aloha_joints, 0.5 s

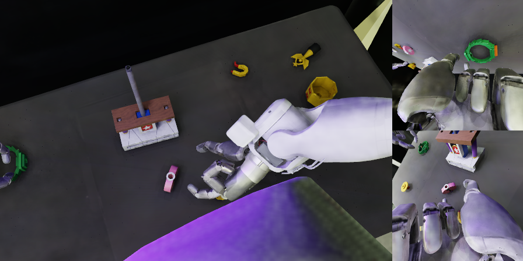R joints 82 -50 -23 99 111 -37 -17, 383 -47 74, 61 64 -46, 78 -57 24, 69, tips -38 -56 204, -36 -136 202, -14 -76 99, 6 -79 90, 22 -88 79. L joints 77 -59 -11 68 -89 5 11, 531 323 63, 2 -28 -96, 100 4 1, 24, tips -43 80 195, -40 111 195, -18 73 100, 1 74 93, 22 80 85. Camera 187 29 789, 35 -14 -93, -37 -93 0
[1.342, -1.024, -0.188, 1.185, -1.558, 0.087, 0.185, 0.25, -0.043, 0.080, 0.195, -0.040, 0.111, 0.195, -0.018, 0.073, 0.100, 0.001, 0.074, 0.093, 0.022, 0.080, 0.085, 1.423, -0.873, -0.394, 1.726, 1.945, -0.639, -0.292, 0.74, -0.038, -0.056, 0.204, -0.036, -0.136, 0.202, -0.014, -0.076, 0.099, 0.006, -0.079, 0.090, 0.022, -0.088, 0.079]

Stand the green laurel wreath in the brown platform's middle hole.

[1.310, -1.038, -0.194, 1.134, -1.522, 0.066, 0.190, 0.26, -0.043, 0.080, 0.195, -0.040, 0.110, 0.194, -0.018, 0.073, 0.100, 0.001, 0.074, 0.093, 0.022, 0.080, 0.085, 1.423, -0.873, -0.394, 1.726, 1.945, -0.639, -0.292, 0.76, -0.038, -0.056, 0.204, -0.035, -0.135, 0.202, -0.014, -0.076, 0.099, 0.006, -0.079, 0.090, 0.022, -0.088, 0.079]
